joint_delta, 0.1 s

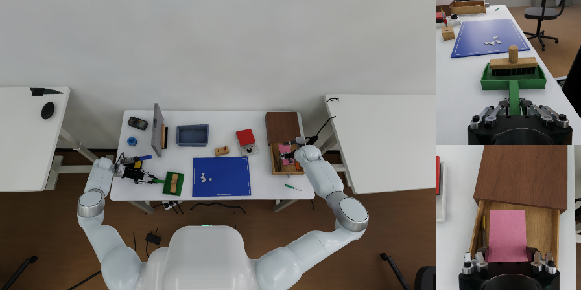R joints 18 27 -77 69 93 -41 -1, 575 -482 78, 34 4 -94, 12 -99 0, 65. L joints 5 -51 73 -26 -69 -47 88, 454 281 22, -14 -83 -54, -99 16 0, 18. Camera 77 -47 1375, 40 -2 -91, -3 -100 2

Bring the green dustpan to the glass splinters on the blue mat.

R482513502469575514561486 L500500500500500500500482
